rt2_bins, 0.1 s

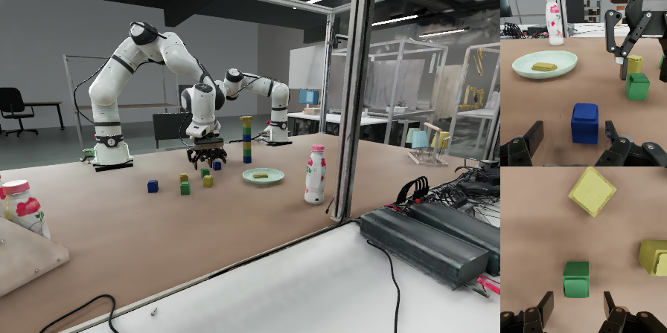R 397 -205 49, -23 4 -97, -10 -99 -2, 64. L 309 -93 28, 93 -1 -36, -1 -100 0, 77. Camera 1441 -610 386, -81 51 -29, 53 85 0

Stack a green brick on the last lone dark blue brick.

0 128 128 126 128 128 128 70 130 128 128 128 128 129 35
